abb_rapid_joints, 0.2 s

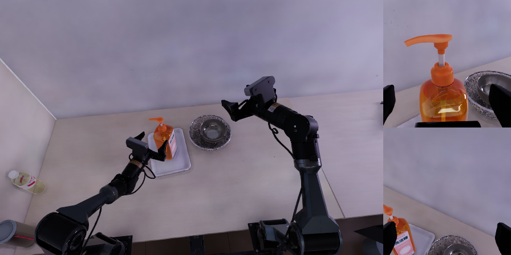R joints 6 69 -90 40 53 -37, 344 -186 493, 81 49 -33, 51 -86 -1, 100. L joints -25 80 -31 0 -39 5, 365 114 249, 88 -45 -14, -45 -89 0, 100. Camera -102 -15 999, 56 -3 -83, -9 -100 -3
T_ROB_R: MoveAbsJ [6.2,68.9,-90.3,39.9,53.2,-37.3], vmax, fine, tool0;
T_ROB_R: g_MoveTo 100.4;
T_ROB_L: MoveAbsJ [-25.3,80.0,-31.2,-0.4,-38.8,4.8], vmax, fine, tool0;
T_ROB_L: g_MoveTo 100.1;

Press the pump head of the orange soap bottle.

Stop;
